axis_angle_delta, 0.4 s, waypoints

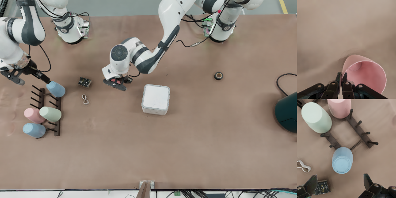R 434 -555 197, -1 1 -100, -49 -87 0, 84. L 406 -143 97, -12 -13 -98, -32 -93 16, 3. Camera 873 34 1054, -35 -1 -94, 0 100 -2

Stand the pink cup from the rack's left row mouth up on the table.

right position: 0.6 0.1 0.1; rotation: -0.68 -0.41 0.61 0.8; gripper: 8.5
left position: 0.7 -0.7 -0.6; rotation: 0.36 -0.91 0.18 2.9; gripper: 0.0
